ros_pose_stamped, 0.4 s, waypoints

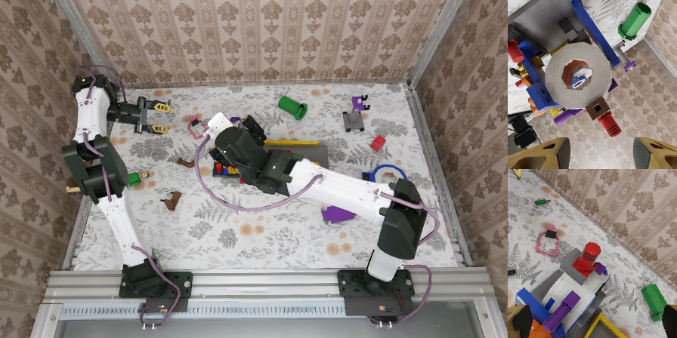R 321 76 280, 86 31 -41, 48 -76 43, 79. L 432 276 202, 16 -87 -47, 83 -15 54, 39. Camera -158 1 948, 49 3 -87, 0 -100 -3
right_pose: {position: {x: 0.3214, y: 0.0757, z: 0.2797}, orientation: {x: 0.768, y: 0.342, z: 0.539, w: 0.041}}
right_gripper: {position: 0.0786}
left_pose: {position: {x: 0.4319, y: 0.2762, z: 0.2022}, orientation: {x: 0.735, y: 0.442, z: -0.183, w: 0.480}}
left_gripper: {position: 0.0391}

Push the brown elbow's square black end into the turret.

right_pose: {position: {x: 0.3215, y: 0.0758, z: 0.2797}, orientation: {x: 0.768, y: 0.342, z: 0.540, w: 0.041}}
right_gripper: {position: 0.0795}
left_pose: {position: {x: 0.4135, y: 0.2808, z: 0.1317}, orientation: {x: 0.788, y: 0.503, z: -0.201, w: 0.293}}
left_gripper: {position: 0.0396}
